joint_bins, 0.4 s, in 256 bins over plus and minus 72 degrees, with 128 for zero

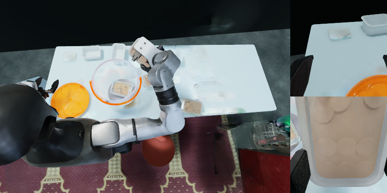R joints -12 -85 -28 -15 26 60 69, 279 -279 259, 58 25 -78, 66 -70 26, 71. L joints 3 11 26 -26 -5 31 -39, 295 211 111, 93 -25 -29, -25 -97 3, 82. Camera -17 -239 764, 27 -2 -96, -9 -100 0

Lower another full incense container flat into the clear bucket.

123 127 131 127 132 129 127 94 128 128 128 128 128 128 128 255
